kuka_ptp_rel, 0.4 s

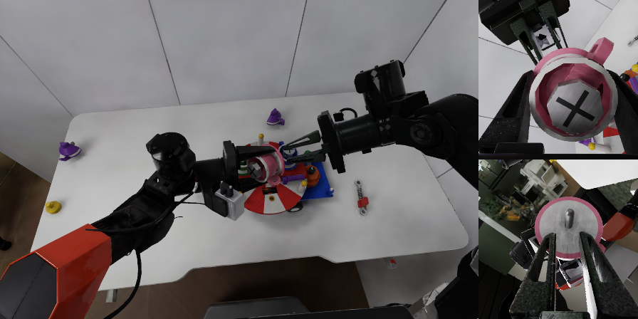R joints 20 107 -109 51 53 89, 314 -62 289, 8 87 -49, -71 -30 -63, 18. L joints -33 102 -61 -37 -49 69, 297 -8 279, 12 -99 -6, -44 0 -90, 57. Camera 73 61 688, 51 -5 -86, -9 -100 0

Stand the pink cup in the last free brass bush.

R: PTP_REL {A1 -1.48, A2 0.31, A3 -2.73, A4 3.84, A5 0.93, A6 -1.83}
R: GRIP(17.8)
L: GRIP(41.6)
